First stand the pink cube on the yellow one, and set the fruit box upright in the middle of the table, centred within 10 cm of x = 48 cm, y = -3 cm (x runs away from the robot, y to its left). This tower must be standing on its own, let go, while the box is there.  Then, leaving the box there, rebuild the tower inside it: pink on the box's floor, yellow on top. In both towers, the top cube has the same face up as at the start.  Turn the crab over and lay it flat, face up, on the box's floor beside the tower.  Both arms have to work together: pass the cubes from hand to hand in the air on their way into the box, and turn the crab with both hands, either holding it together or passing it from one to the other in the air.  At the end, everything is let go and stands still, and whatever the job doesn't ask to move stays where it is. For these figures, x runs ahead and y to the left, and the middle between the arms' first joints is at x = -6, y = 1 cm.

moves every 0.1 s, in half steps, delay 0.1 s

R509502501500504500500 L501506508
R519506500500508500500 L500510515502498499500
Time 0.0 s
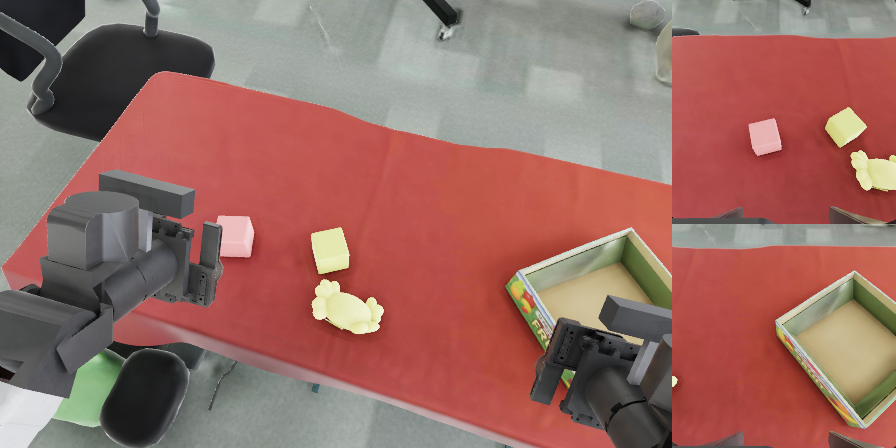C560 R572641276520570569596501472074 L453635314521565573596501471074

R540514502501518502472 L501520529502494499500
R562522503501526504472 L500534540501492497500
R580534506499536504485 L499550551499490498500
R588544506498540507506 L497562556497488499500
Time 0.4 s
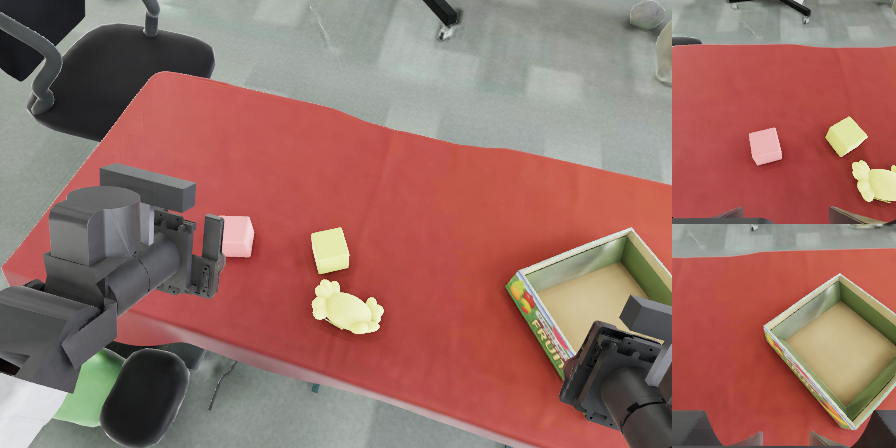C560 R578640276525568569593502464043 L454635318521562575596501472074

R573544506496536508500 L494558548497488499500
R575544504498536507500 L492558555499486498500
R577542505498538507500 L492558561501484497500
R573538504500536506500 L492556559501484497500
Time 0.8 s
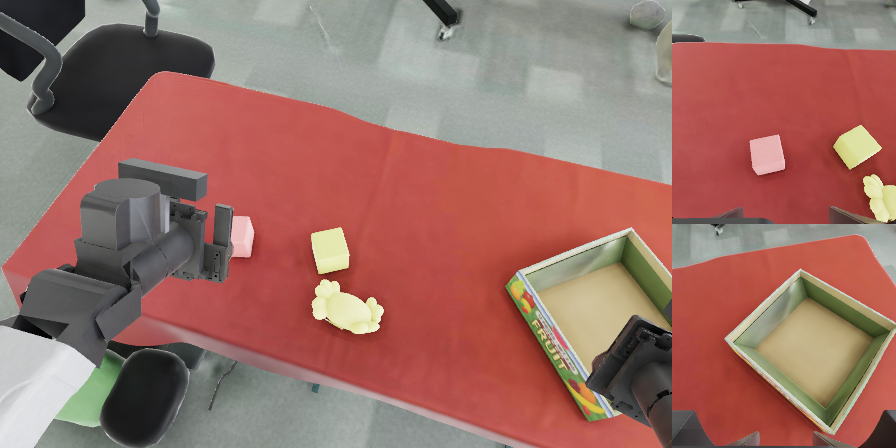C560 R590645277535569563586504448046 L454641325519561577597501475074

R576538503500538506500 L490564562501484496500
R582532506502540506500 L491566564501484496500
R576526507501536504500 L492560559501484496500
R582526507501538504500 L492564559501484497500
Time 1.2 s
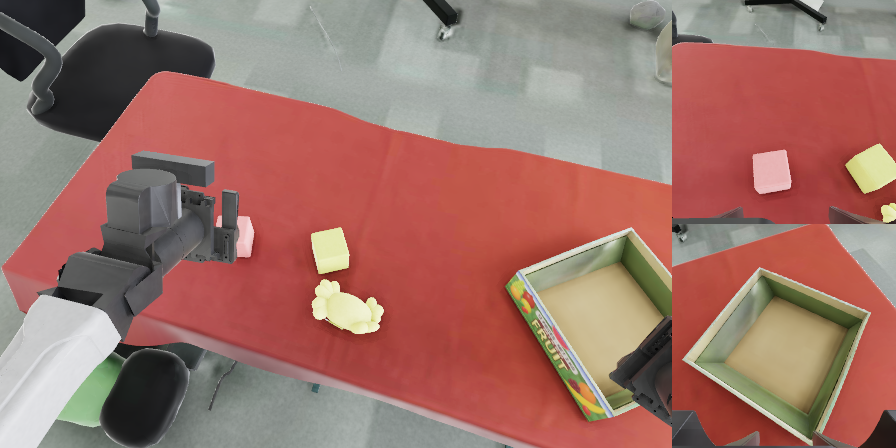C560 R602650278544571555575505434046 L454648335516560579598499481074

R584528507503540503500 L492566559501484497500
R575524505503536503500 L490560554501484497500
R581530504501540504500 L489568550499484496500
R583530503502540506500 L489568550499484496500
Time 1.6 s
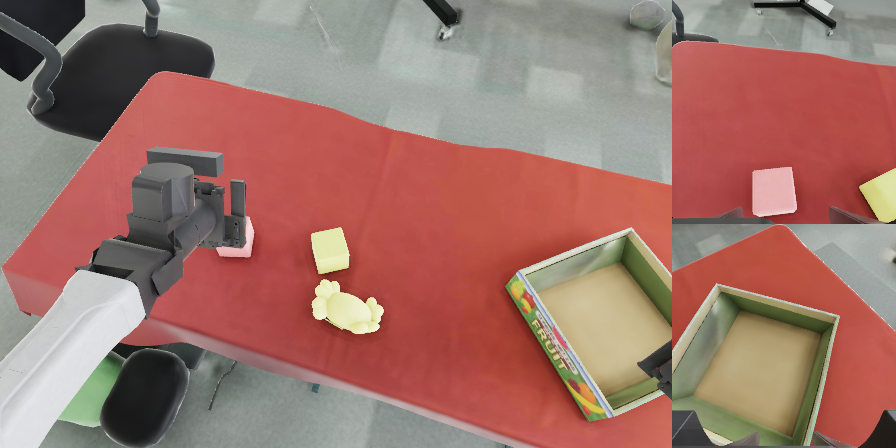C560 R613654279552571547562507422046 L454655344512558580599499486074

R575528504501538504500 L489562543499486498500
R569538499500534506500 L489560537496488499500
R558544498498530507500 L490554528496488499500
R552544500498528507500 L489546525496490499500
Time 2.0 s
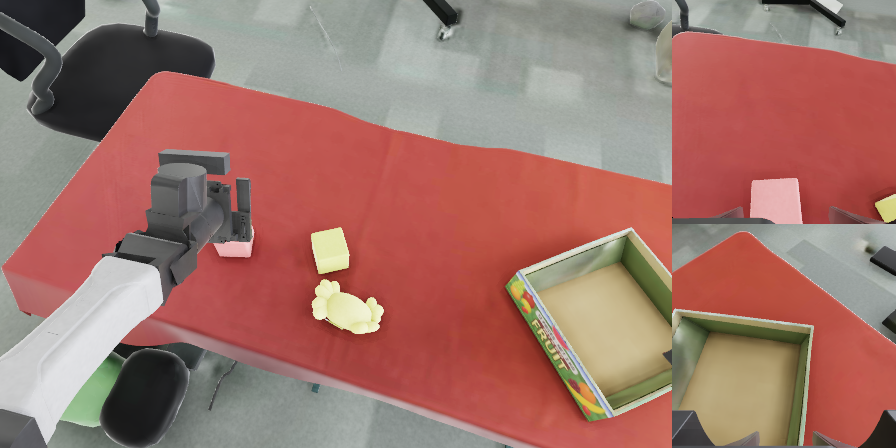C560 R625657280558572539548508413046 L454663349509559580600498490074

R537538499497522505500 L490532520497492499500
R527536498495516506500 L491528518497492499500
R520534498495514506500 L491524518497492499500
R520534498495512506500 L493526517497492499500
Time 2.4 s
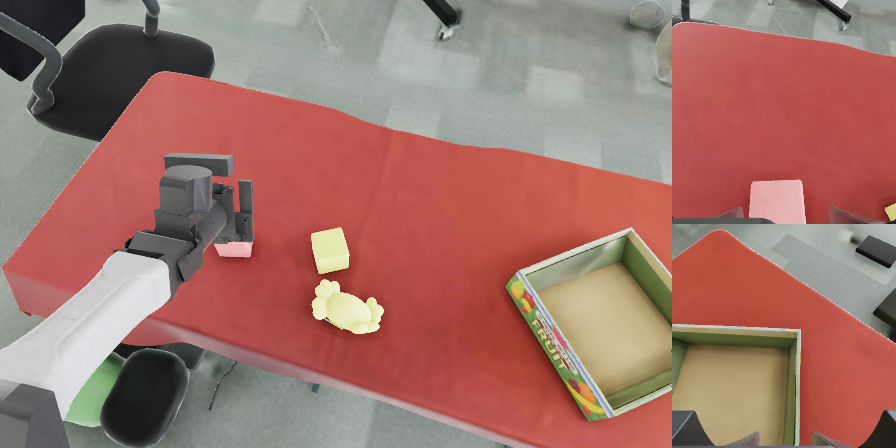C560 R630661280559573533540508409046 L453667351508560579600498492074

R517536495494512506500 L492528513497494499500
R515536493494510506500 L491528511496494501500
R510536493494508506500 L490530509496494501500
R506536492492506507500 L492532507494494502500
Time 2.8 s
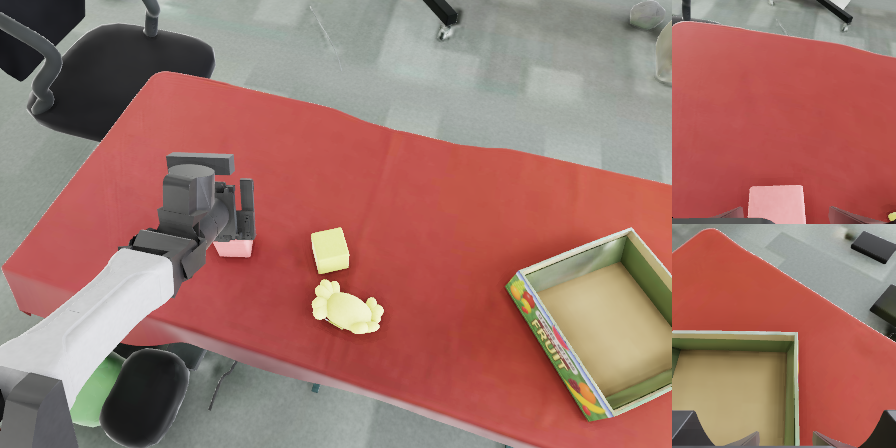C560 R632664281560574530537508408046 L454669353507560580600498493074

R506538492492506507500 L491532505494494500500
R504534492494506506500 L493528504494496500500
R503530491494506506500 L493522504496496499500
R503524491495506504500 L493520504
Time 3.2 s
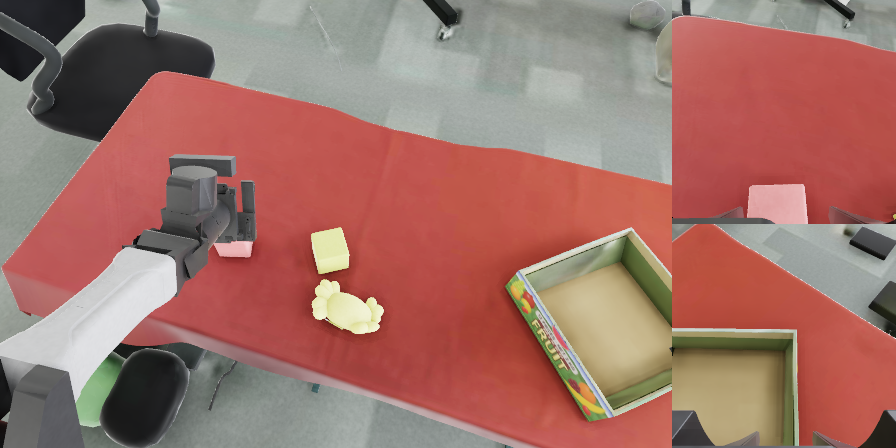C560 R632666281559575529537507407046 L453671353506561579600498493074

R503522491495506504500 L493518504
R501522491495504504500 L493518504
R501522491495504504500 L493518504
R501522491495504504500 L493518504
R501522491495504504500 L492516502
R501522491495504504500 L494512502
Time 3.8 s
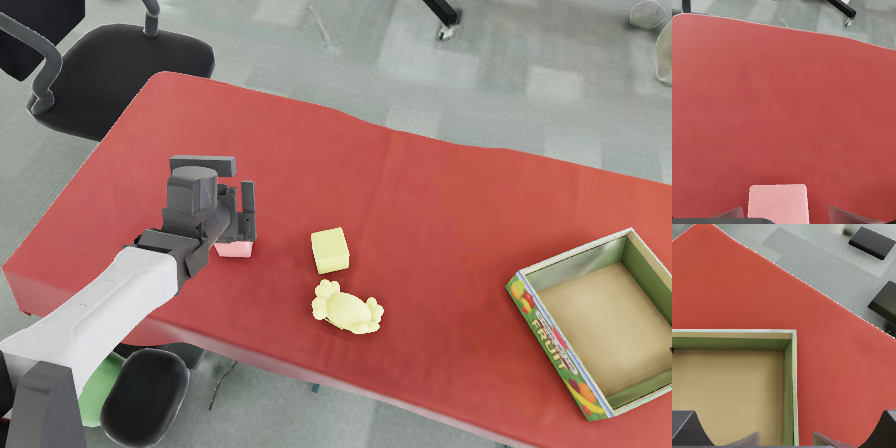C560 R632666281559575529536507407046 L453672353506562578600498494074

R501522491495504504500 L496510501
R501522491495504506500 L496510501
R499518492495504504500 L496510501
R498512494 L496510501
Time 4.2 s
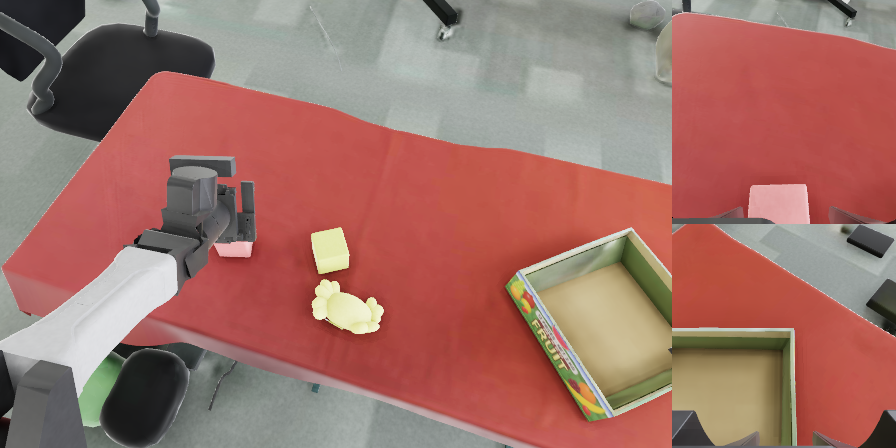C560 R633668280559576527535506407046 L453672353506562578600498494074

R496506495 L496510501
R497504497 L496510501
R495504497 L496510501
R495504497 L496504501
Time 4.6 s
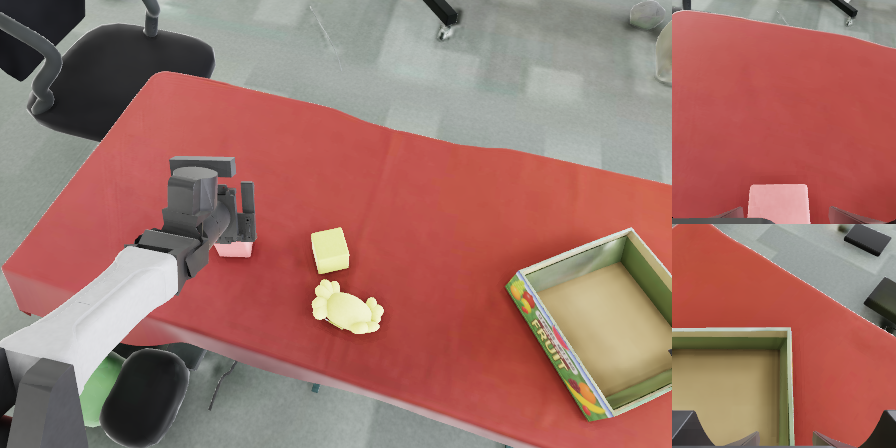C560 R633669280559576526535506406046 L453673353506562578600497495074

R495504497
R495504497
R495504497
R495504497
R495504497
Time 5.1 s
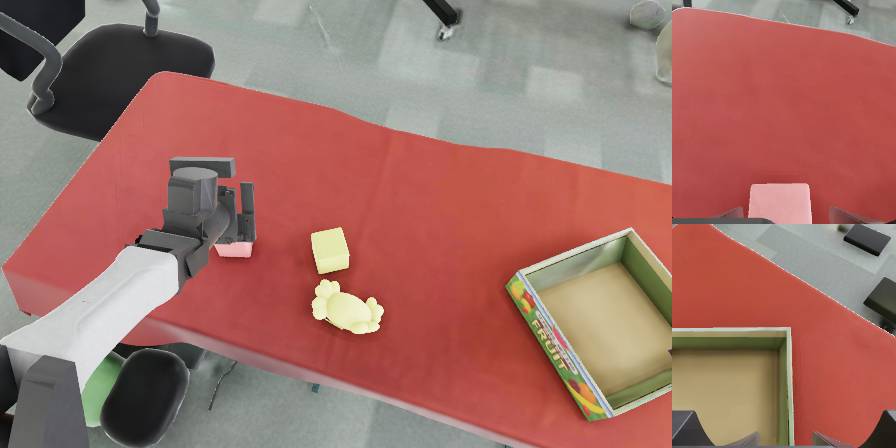C560 R633669280559576526534505406046 L453673353506563578600497495074

R497504499
hold
hold
hold
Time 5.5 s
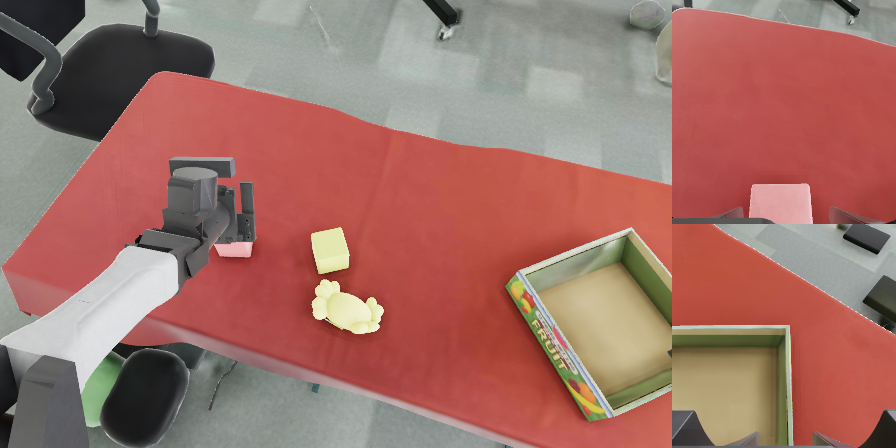C560 R633669280559577525534505406046 L452673353505562578600498495074

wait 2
R498504501 L499508498498500501500
R498510501499500503500 L499516498496500501500
R497528499495500506500 L497536497492500502500
R497542497492500509500 L496556495487500504500
R497552497490500509500 L496570493483500505500
R495552497490498509500 L495574491483500505500
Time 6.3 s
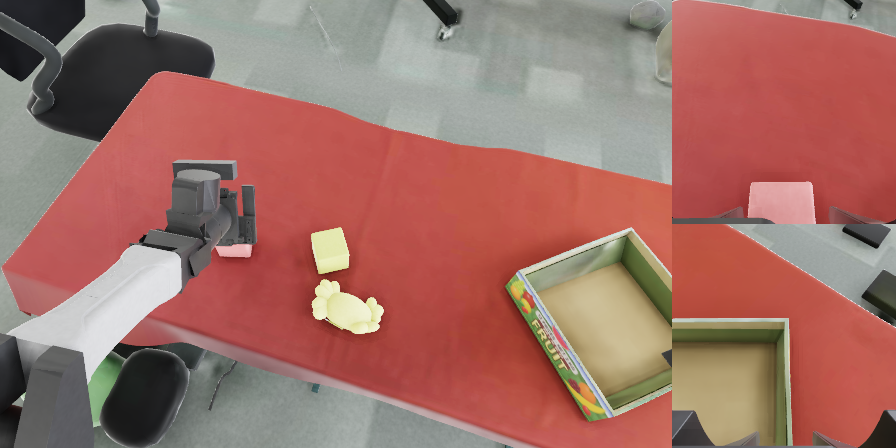C560 R633674279556579523534503406046 L452678353505565576600498496074

R497538499494500506500 L495556491487500504500
R498526501 L496540493490500503500
R498510501 L498520494
L499512496
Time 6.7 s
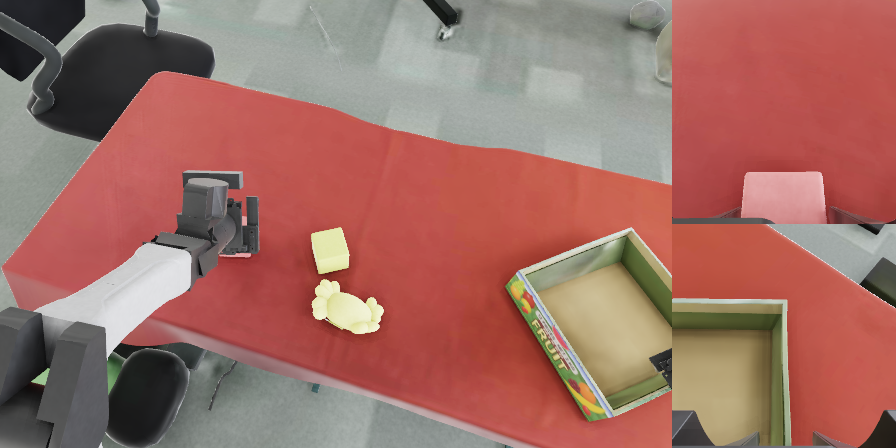C560 R632680279553582519534500406046 L452686352503570571600500496074

R501502502500500500460 L499508496498500501460
R501502502500500500460 L499508496498500501460
R500502500500500500467 L499508496498500501460
R501500502500500500489 L501508496498500501460
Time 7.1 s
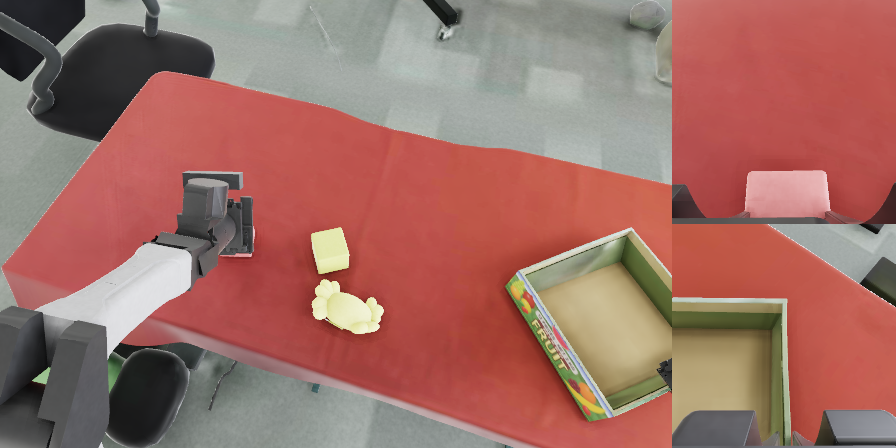C560 R632680279553582519534500406007 L451686352503570571600500496050

L501508496498500501460
L501508496498500501460
L501508496
R503494501502498499498 L501496497500500500490
R503486501503500497498 L501484497504500499490
R495480506505498496498 L500454500510500497490
R488472510507498496498 L501424502518500496490
R490472507507498496498 L501422502518500496490
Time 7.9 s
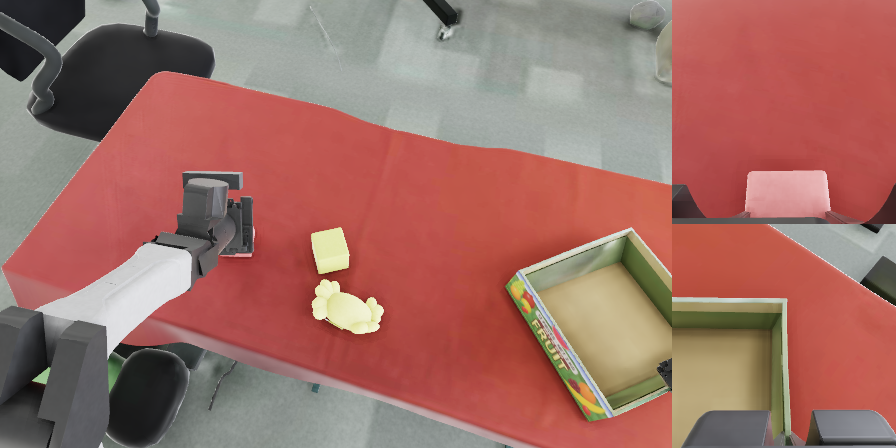C560 R632680279553583519534500406003 L451686352503570571600500496050

R483466512507498496498 L505402503522504495490
R474458519508498493498 L508396499523508495490
R473456519508498493498 L510412497520508496490
R457452529510496493498 L523418495516518499490
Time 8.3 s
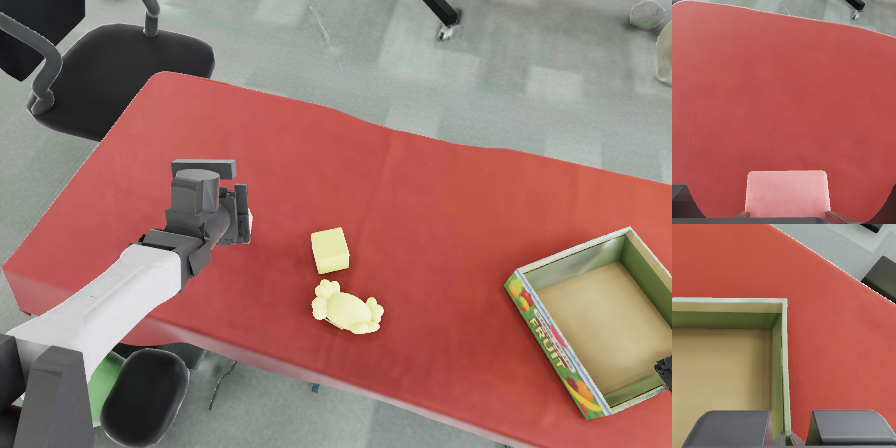C560 R631680280553582519534500406003 L452674354504563578600498496050

R446448534513496494498 L535428491515530500490
R431450541515496493498 L555442487509544503490
R418454547515496495498 L568448483508554506490
R439462534514498498498 L556454484508544504490
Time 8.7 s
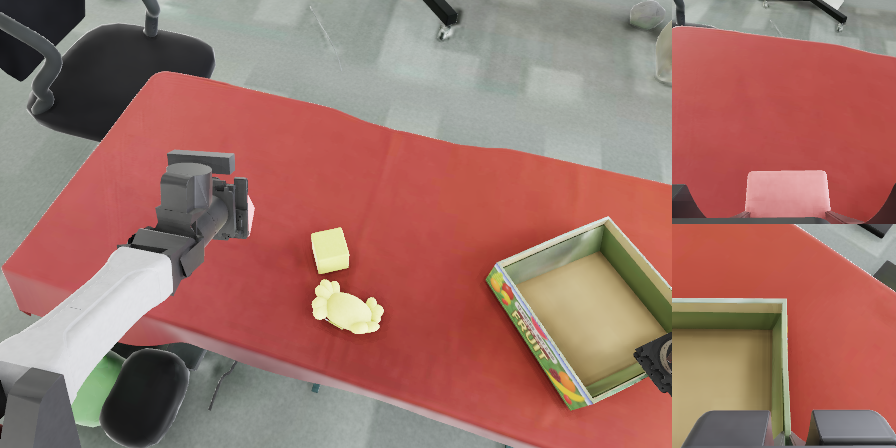C560 R622678285554582521537499407003 L454668354511559580599499487050

R442466535514500498498 L563458480506548505490
R440468536514502498498 L565460475504552507490
R454466527514504498498 L556462478504544505490
R442466535514502498498 L562462476504548507490
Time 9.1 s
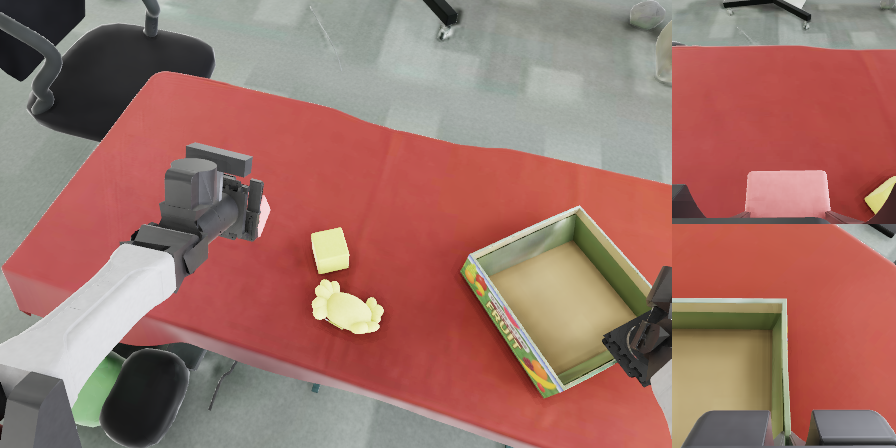C560 R613677290553582522539499408003 L462666353525559577595501468050

R432466545515500500498 L567468472502552508490
R449464537516500497498 L555474474502544506490
R443462545516500499498 L561478474500548506490
R441462550516500499498 L562486472499552509490
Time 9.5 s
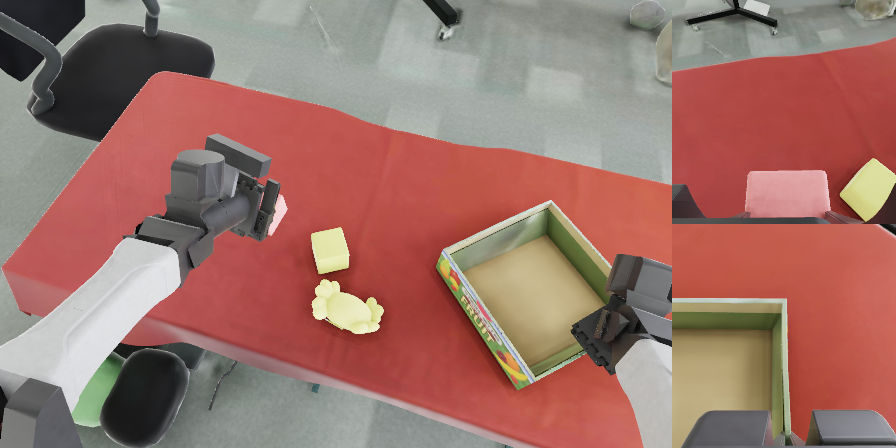C560 R602678294552582523542499409003 L469661352538557572587504451050

R456462546516502499498 L554492472498544507490
R447466552516502499498 L560498470496548508490
R439476553515500501498 L562504465495552510490
R453482542513502500498 L554506470494544508490
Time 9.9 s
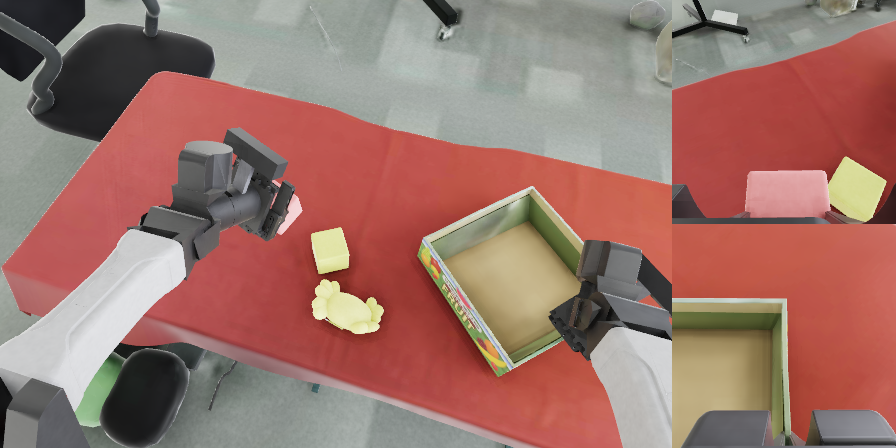C560 R594675299552581526543501410003 L476658351550558565576507435050

R443486545511500501498 L557502467495548510490
R438484549511502501498 L560500464495552510490
R453480544513502500498 L550500467496544508490
R444480547513502502498 L556500463496550508490
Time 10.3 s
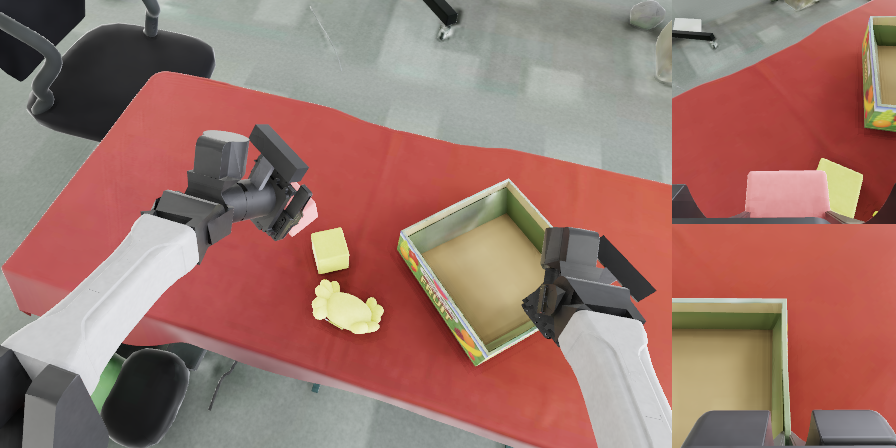C560 R585675304552581527545501411003 L484658350559560554562510422050

R443482545511502503498 L556502459494552508490
R456482541511502503498 L550502467494544508490
R456486539511502503498 L549510463492544507490
R458488532509502503498 L546518460490542507490
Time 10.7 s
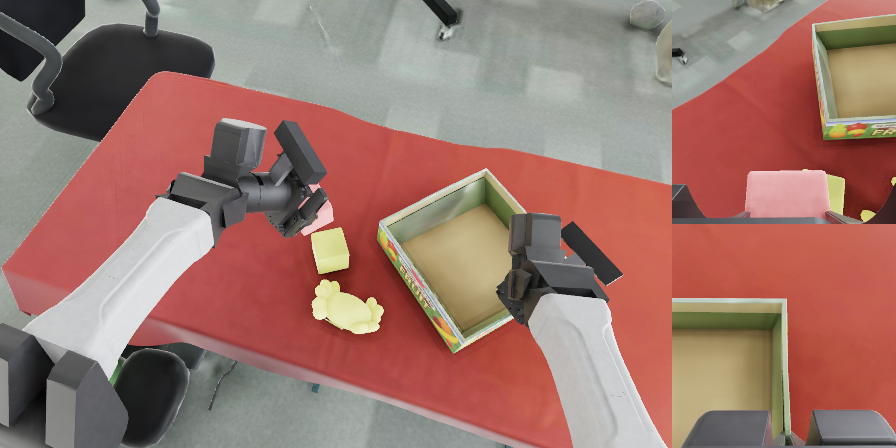C560 R577675310551581528546502411003 L491656349566562543546512412050

R468486531511502501498 L539522464490536507490
R472486530511502501498 L531528465489530506490
R477486526511502501498 L525530465489526506490
R481484527511502501498 L520528471489522504490
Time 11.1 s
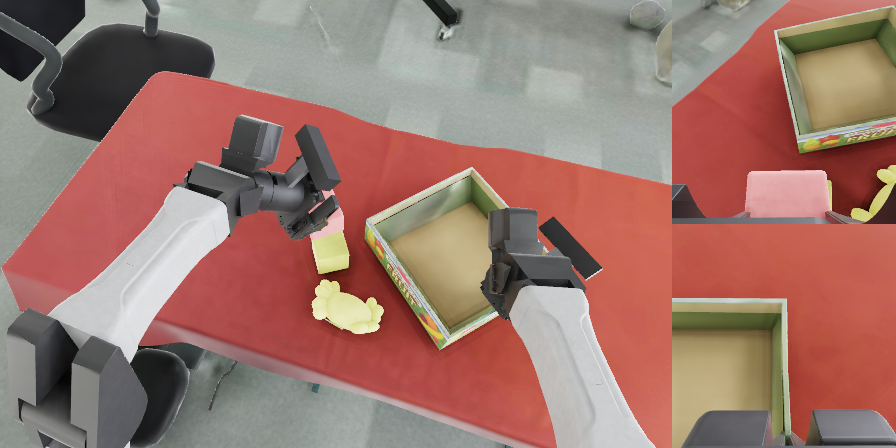C560 R572676312550582528547501412003 L495659347569565532533511406050

R483484526511502501498 L520522477490518503490
R485484524511502503498 L518514477492516502490
R486484523511502503498 L516512478494514500490
R488486521511502503498 L516512478494512500490
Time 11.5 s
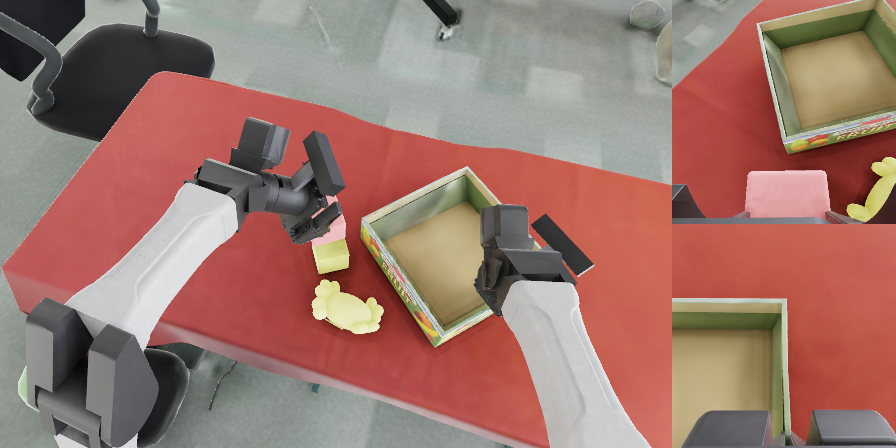C560 R570677313550582527547500412003 L496663347569568526529508405050

R486486523511502501498 L515516481494510500490
R486486523511500501498 L513516481494510500490
R488484523513500500498 L513512481494510500490
R492482519513502502498 L513508481496510499490
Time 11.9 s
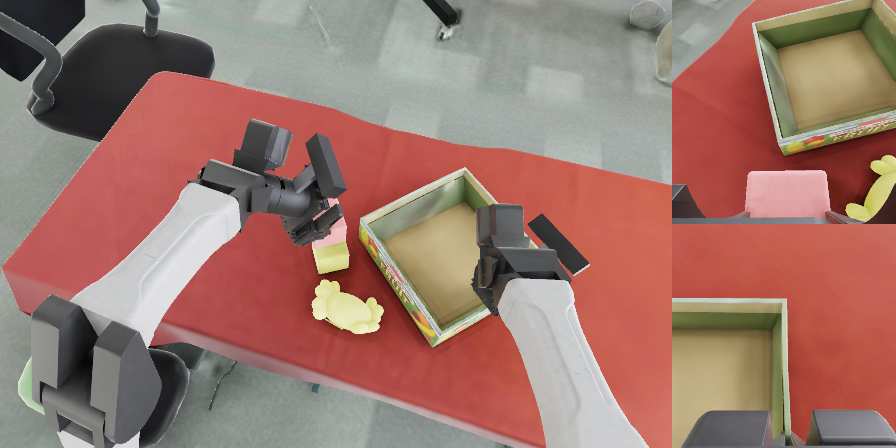C560 R569677313550582526547500412003 L497665346569568525528507404050

R494482521513502502498 L513504481496508499490
R494482521513502502498 L513500481496508499490
R496482520513502502498 L513500481495508497490
R496480520513502502498 L513500481495508497490
R494480521513502502498 L514500483497508499490
R494482521513502502498 L514500483496508499490
R494480521513502502498 L514500483496508499490
R495482518513502502498 L512500484497508499490
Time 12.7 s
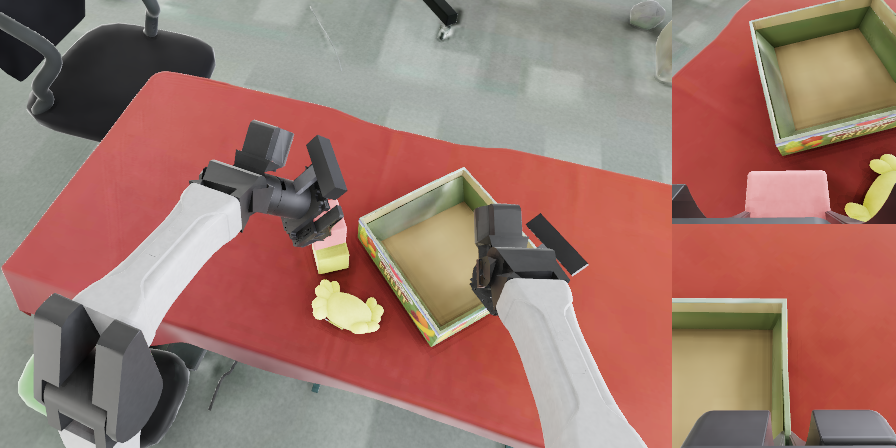C560 R569677313550582526547500412003 L497665346569569524527507404050

R496480520513500502498 L511502482497508499490
R495482518513500500498 L511502482496508499490
R495482518513500500498 L511502482496508499490
R496482520513500502498 L511502482497508499490
R495482518513500502498 L511502482497508499490
R493482519513500502498 L511502482497508499490
R493482519513500502498 L511502482497508499490
R493482519513500502498 L511502482497508499490
R495482518513500502498 L510502484496508499490
R493482519513500502498 L506502486496506499490
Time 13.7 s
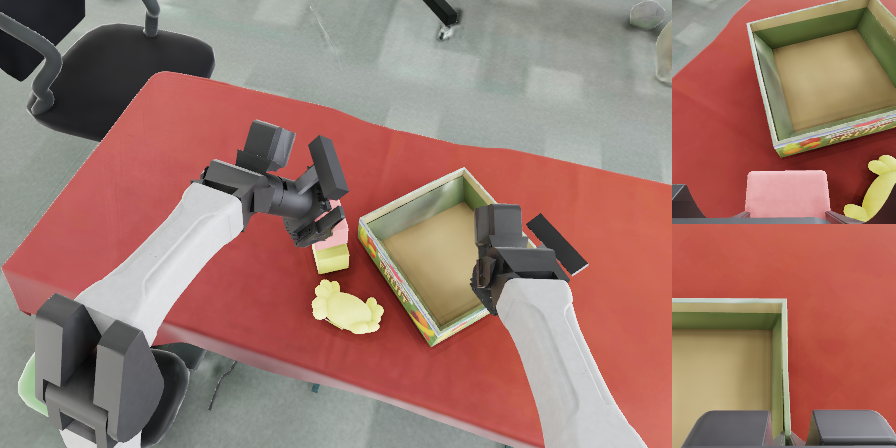C560 R569677313550582526547500412003 L498665346569568523526507404050

R495482518511500501498 L501502489
R495482518511500501498 L501502496
R495482518511500501498
R495482518511500501498
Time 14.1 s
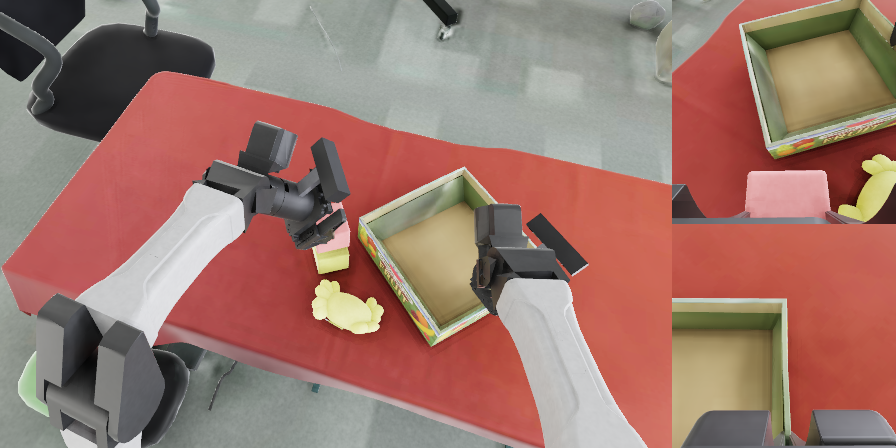C560 R569677313550582527547500412003 L498665344570568521524506403050

R495482518511500501498
R495482518511502501498
R495482518511502501498
R499484515511502501498
R499488511507500502498
R500490506
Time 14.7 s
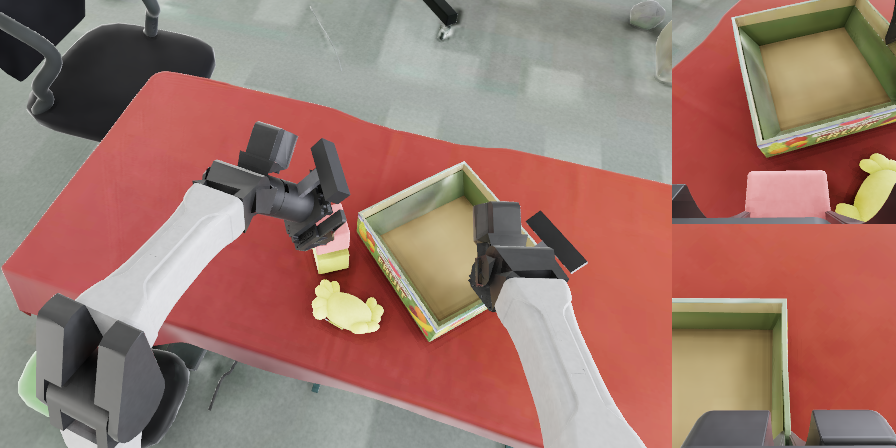C560 R568676315550582529546502411003 L498665344570569520524505403050

R499492504
R499492504
R499492504 L501496502
R499492504
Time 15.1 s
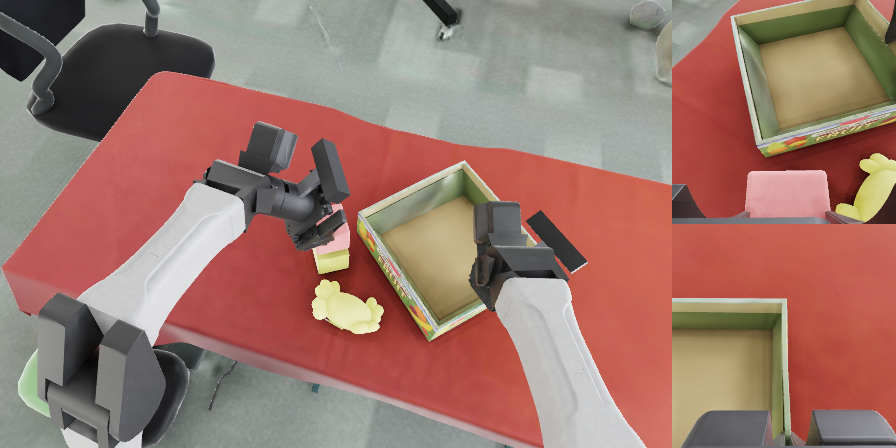C560 R568676315550581529546503411003 L498665344570569520524505403050

R499490504
R499492504
R499492504
R499492503
R499496503 L500504500
R499500503 L500508500
R498506501500500500498 L500518500496500501490
R497514499498500501498 L500528500
R497522497494500502498 L500538500492500502490
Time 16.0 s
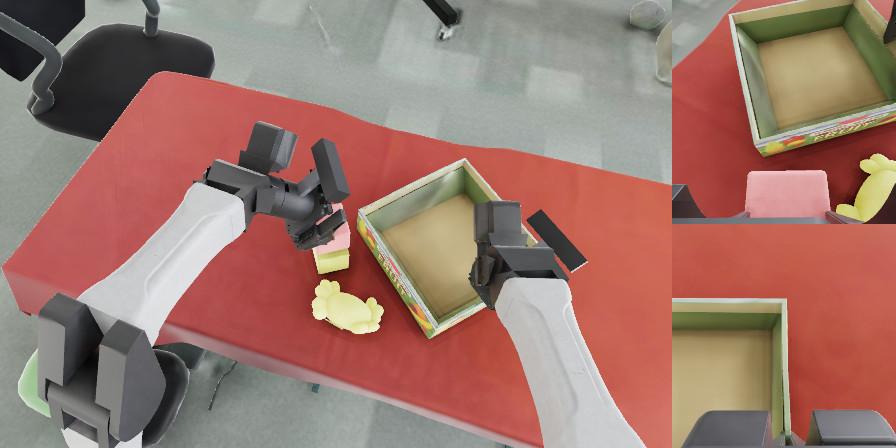C560 R568676316550581530546504412003 L498666344570569520524504403050

R496528495492500502498 L500540500492500502490
R494532495492500501498 L500534500494500502490
R494534495492500501498 L500524500
R494530495492500502498 L500514500
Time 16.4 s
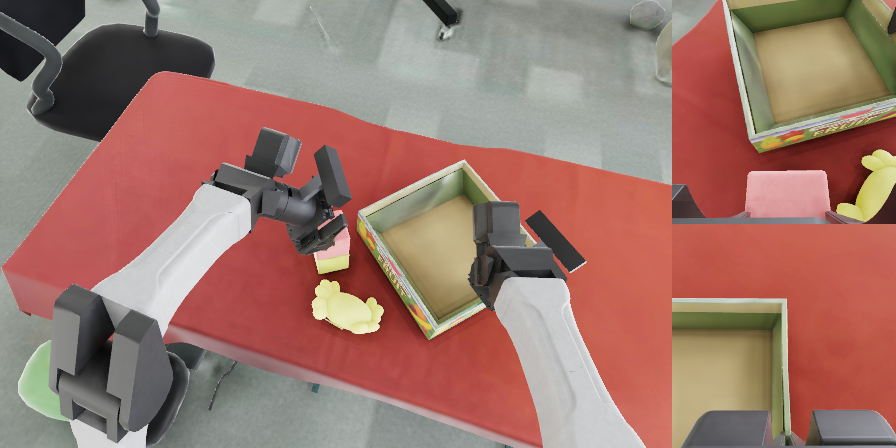C560 R568677316550581529546503412003 L498671344569571517523501403050

R497522497 L500510500
R497518497 L500508500
R497518497 L500508500
R497518497496500501538 L500510500498500501526
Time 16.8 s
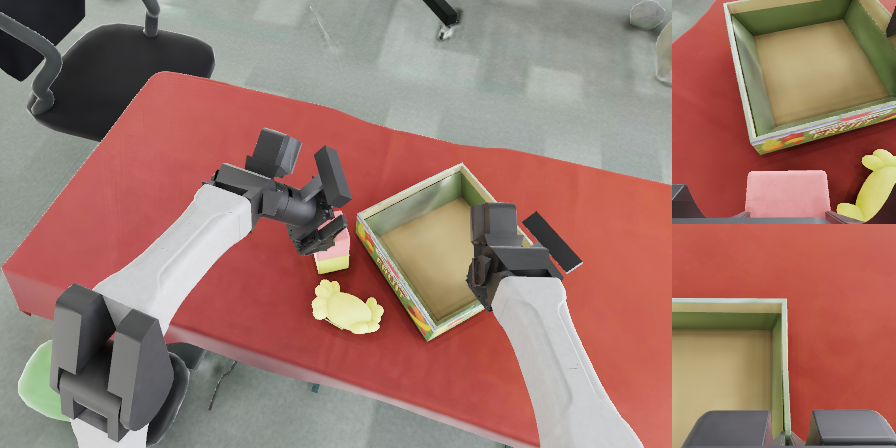C560 R568679316550582528547502412003 L498671344569571517523501403050

R497516497496500501538 L500510500498500501526
R496518495494498502531 L500508500498500501525
R498520488492498501509 L500506500500500500505
R498520486490498501500 L500504500
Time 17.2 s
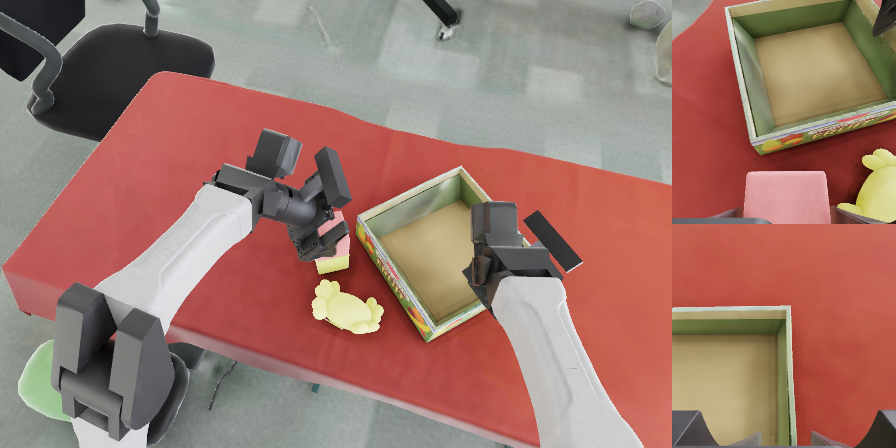C560 R568678317550581530546505411042 L499672344569571517523500403075

R497520484490498501500
R497520484487498500500
R498522482487498500500
R498522482487498500500
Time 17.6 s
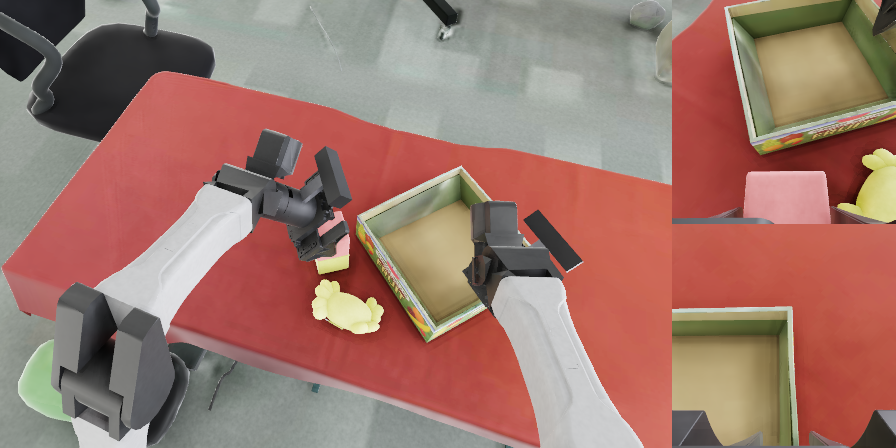C560 R568678318550581531546506411040 L499672344569571517523500403075

R498520480487498500500 L498494501
R498514480489498499500 L497484499504500499500
R498508480492498501500 L497458499510498497500
R500502479492498501500 L495432497515498493500
R500488479496498499500 L493404498522498489500
R500474479498498501500 L492378496527498485500
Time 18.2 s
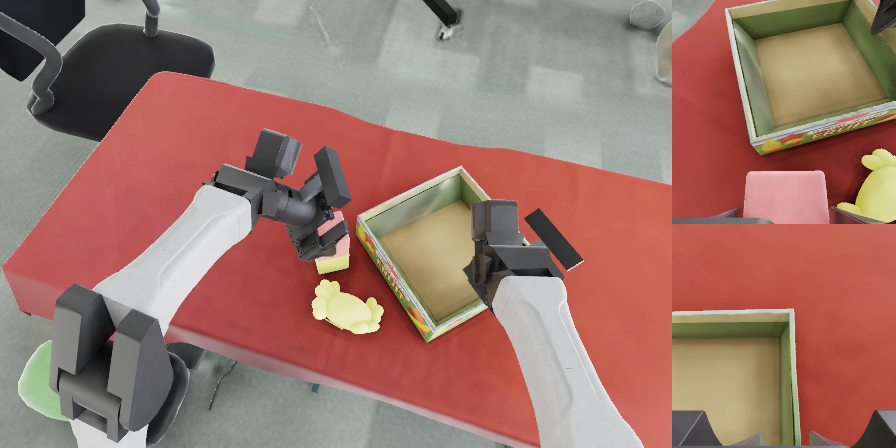C560 R568677318550581531546506411040 L498670343569570518523502403075

R500474479 L494392500525498486500
R500466479502498499500 L494408500523500480500
R500462479502498499500 L491430497519502475500
R502460479502498499500 L486456494517504467500
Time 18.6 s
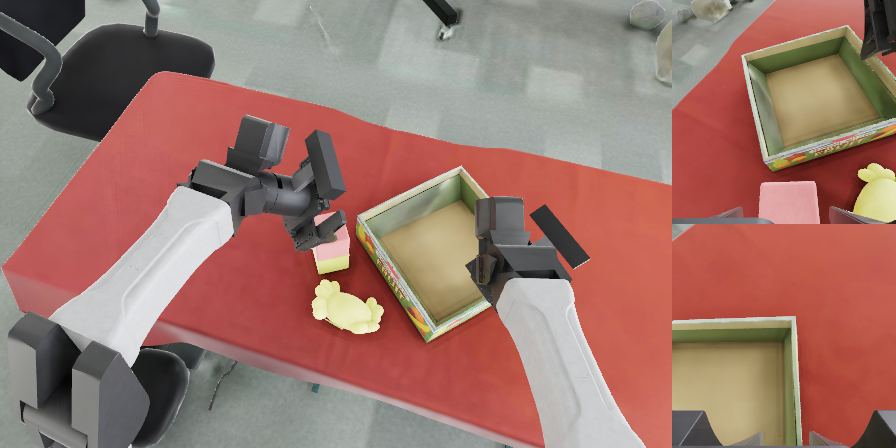C560 R568672319550579535546510412040 L499656343574562525522512403075

R501460477502498499500 L481464500516504459500
R501460477502498499500 L487474506514504458500
R503464476502498499500 L497478509514504460500
R503476476 L505470509513504469500
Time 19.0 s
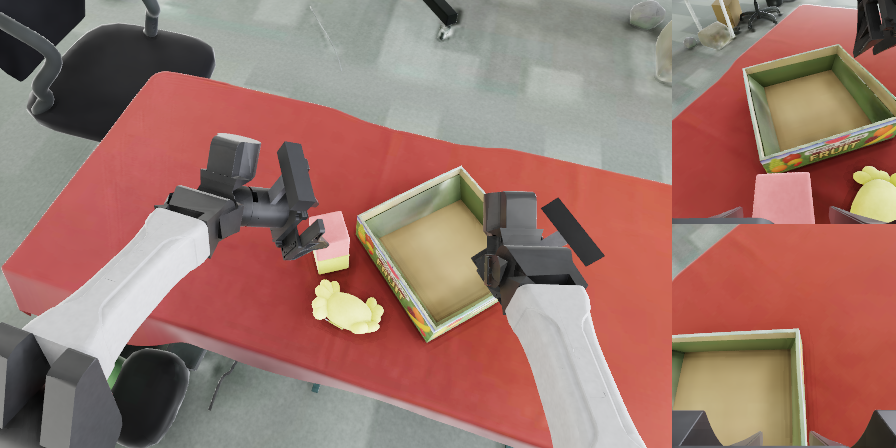C560 R568664319550576540546516413040 L496658342583549525523510403075

R501488477 L508470506512502477500
R501500477492498501500 L506468506509502482500
R503504476491498499500 L502476506508500487500
R503502478492498501500 L497488503503500489500
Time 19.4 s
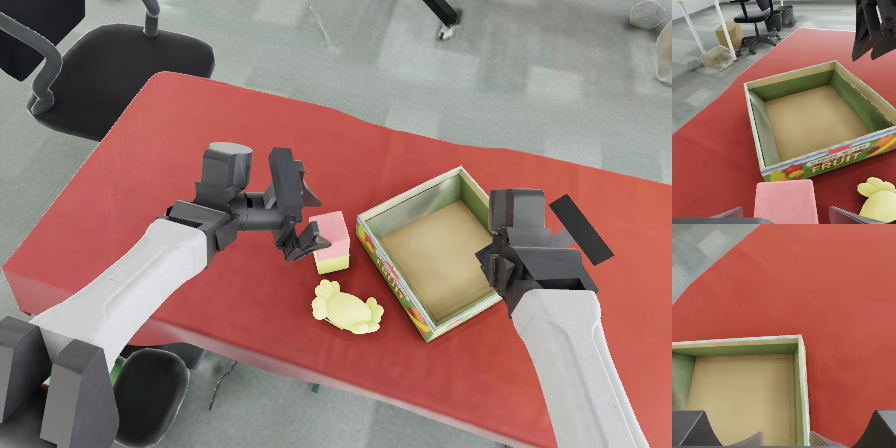C560 R568661319551575543546518413040 L497659343588540524522511403075

R503502478492498501500 L492492501500498494500
R503498478494498500500 L492496502498496494500
R501494477494498500500 L492504502497496497500
R502492479 L494510500495496497500
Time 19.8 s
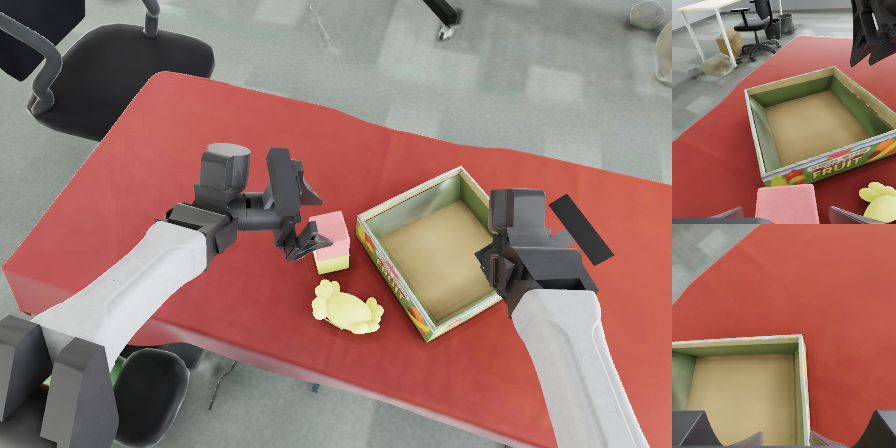C560 R568661319550575543546519413040 L498659343590537524521511403075

R502494479494498500500 L492510501496498499500
R503498478493498498500 L492510501494498500500
R503500478493498498500 L492510501494496500500
R503500478491498499500 L492510501494496500500
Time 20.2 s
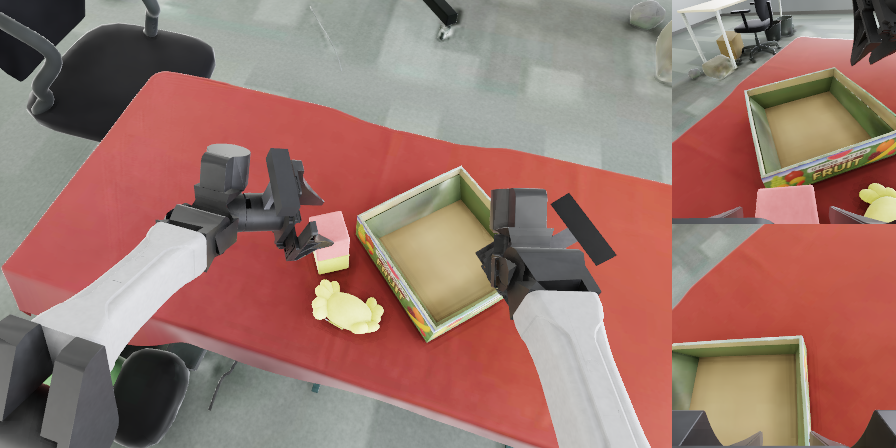C560 R568659319550575543546519413040 L498659343590537524521511403075

R503502478491500499500 L492510501494496500500
R503504478491500499500 L492510501496496499500
R503504478491500499500 L492510501494496500500
R503504478491498499500 L492510501494496500500
R503504478491498499500 L492510501494496500500
R503504478491498499500 L492510501494496500500
R503504478491498499500 L492510501494496500500
R503504478491498499500 L492510501494496500500
R503504478491498499500 L492510501494496500500
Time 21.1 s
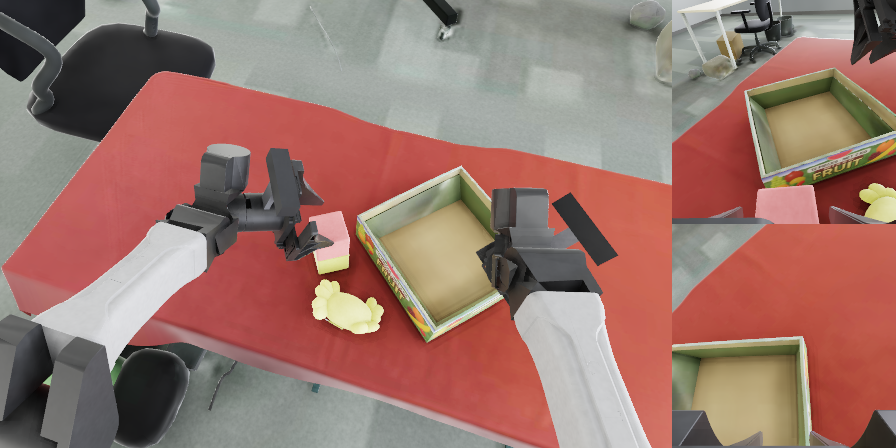C560 R568659319550574544546520413040 L498659343590537524521511403075

R502508479491498499500 L492510501
R500512481489498499500 L492510501
R500516485491500499500 L494508500
R501516489492500501500 L498504501
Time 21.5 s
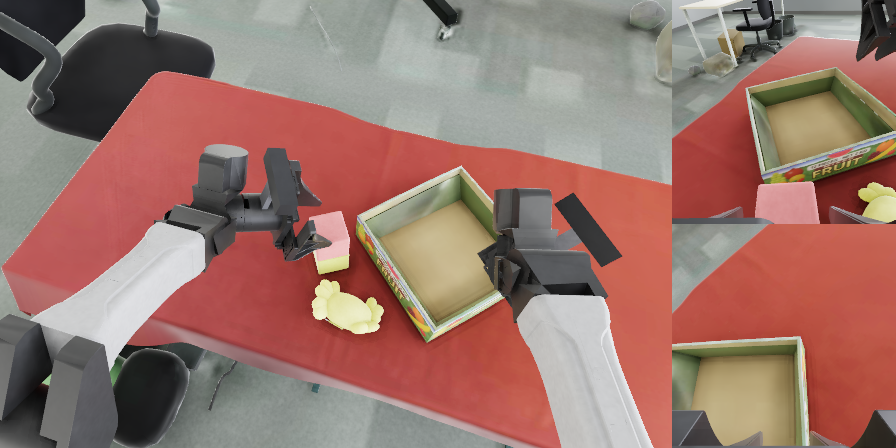C560 R568658317550575544546519413040 L497659343590537524523509403075

R501514491494500500500
R502514493
R500514494
R500514494
R500514494
R500514494
R500514494
R501514496
R501512496
